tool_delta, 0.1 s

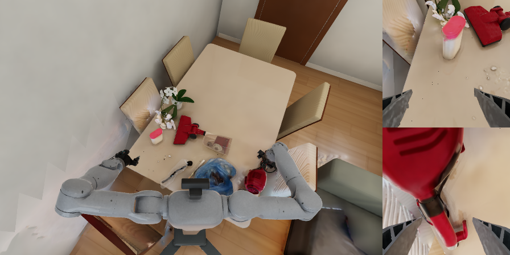R 506 1269 483, 2 99 15, -69 -9 72, 58. L -335 1213 499, 27 70 66, 93 -1 -38, 74. Camera 1389, 2 86 50, 100 -2 0

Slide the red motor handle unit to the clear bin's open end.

R498482497499487466501 L500500500500500500501
